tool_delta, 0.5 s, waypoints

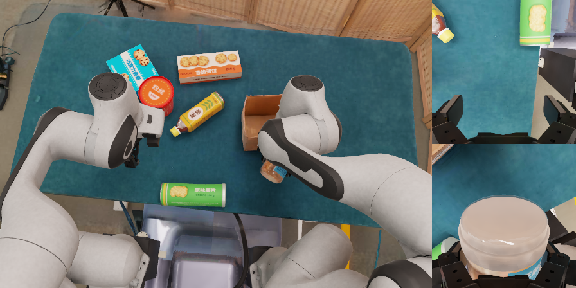R 184 1019 257, -6 94 -34, 83 -14 -55, 69. L -207 934 290, -3 100 -5, -6 -5 -100, 85. Camera 1194, 1 95 30, 100 -1 0

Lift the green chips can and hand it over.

R614499439503480579460 L620560583506495496500
